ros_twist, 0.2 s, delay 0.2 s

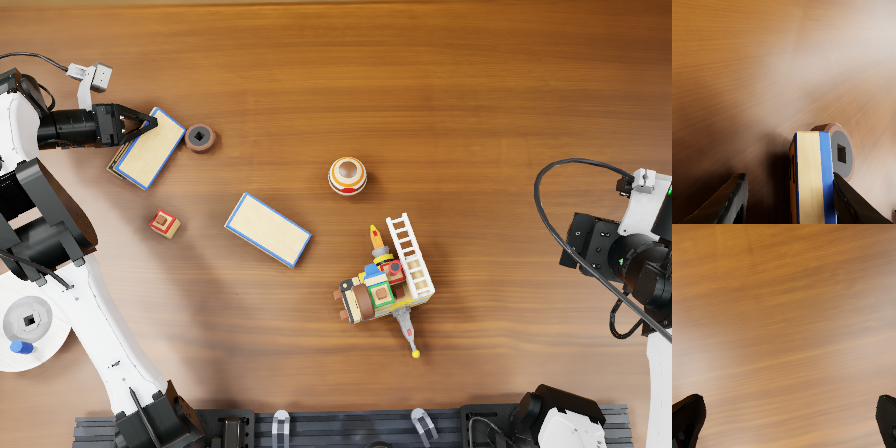R 234 -321 196, 48 -12 -87, -25 -97 0, 85. L 498 346 39, 33 -80 -50, -34 -60 73, 40. Camera 33 30 903, 31 0 -95, -2 -100 0

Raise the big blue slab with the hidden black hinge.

right_twist: {linear: {x: 0.000, y: 0.000, z: 0.000}, angular: {x: 0.00, y: 0.00, z: 0.00}}
right_gripper: {position: 0.086}
left_twist: {linear: {x: 0.001, y: 0.026, z: -0.010}, angular: {x: 0.03, y: -0.03, z: 0.05}}
left_gripper: {position: 0.039}
